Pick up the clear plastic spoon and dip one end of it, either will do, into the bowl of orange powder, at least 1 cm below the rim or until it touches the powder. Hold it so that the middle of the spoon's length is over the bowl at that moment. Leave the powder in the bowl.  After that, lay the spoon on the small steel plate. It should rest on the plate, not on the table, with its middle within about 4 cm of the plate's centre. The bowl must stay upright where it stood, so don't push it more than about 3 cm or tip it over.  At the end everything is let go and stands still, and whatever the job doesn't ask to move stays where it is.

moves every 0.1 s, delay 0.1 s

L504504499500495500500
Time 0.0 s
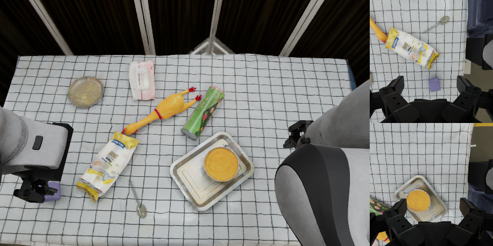C568 R561627278500600499498499400085e556542160 L435630278499600498494498400085e431543161

L508508498500490500500
L516517496500480500491
L522525495500473500491
L527533493500466501487
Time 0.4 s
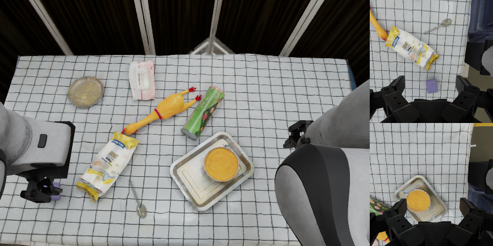C568 R561627278500600499498499400085e556542160 L438631277500600498505498400079e432543161

L527538493500461501493
L526541493500458501488
L524542494500456501493
L522542495500456500488
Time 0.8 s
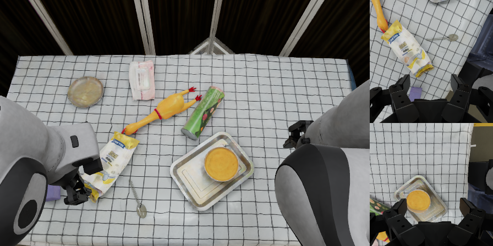C568 R561627278500600499498499400085e556542160 L447640275500600498541498409064e435543161

L521542496500456500493
L520543496500456501488
L519543496500455501493
L518544496500455501489
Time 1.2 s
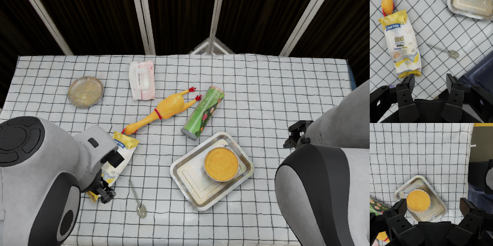C568 R561627278500600499498499400085e556542160 L454651273501600499576499435049e440542164

L517544497500456500494
L515544497500456500495
L514544497499456500500
L512545497499455500500
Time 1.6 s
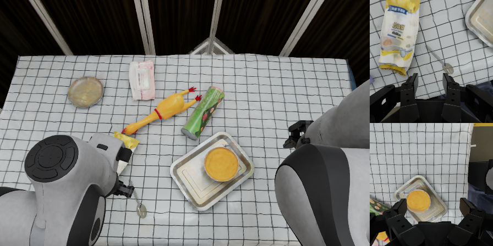C568 R561627278500600499498499400085e556542160 L459662272500600501596500474040e444540169

L512545498499455500500
L511546498499456499500
L511547498499456499500
L510551498498465499500
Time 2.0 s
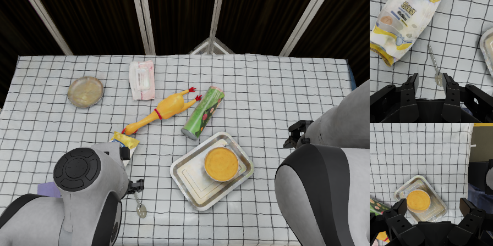C568 R561627278500600499498499400085e556542160 L462673271499600502598501517040e448538180

L510554497498474498500
L510550497498485498500
L509545497497492497500
L509532498497495496500
